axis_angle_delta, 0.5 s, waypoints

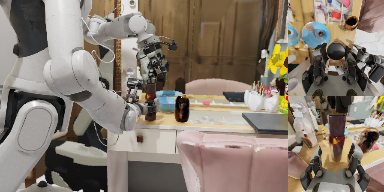R 366 -44 82, 73 68 5, 68 -74 0, 90. L 448 4 190, 39 -19 -90, -43 -90 1, 51. Camera -98 -1087 345, 38 90 -20, 92 -39 1

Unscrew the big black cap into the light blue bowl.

right position: -3.3 -3.2 0.7; rotation: 0.42 -0.74 -0.53 0.4; gripper: 9.1
left position: 4.5 6.1 -7.1; rotation: 0.07 0.14 0.99 11.5; gripper: 1.0
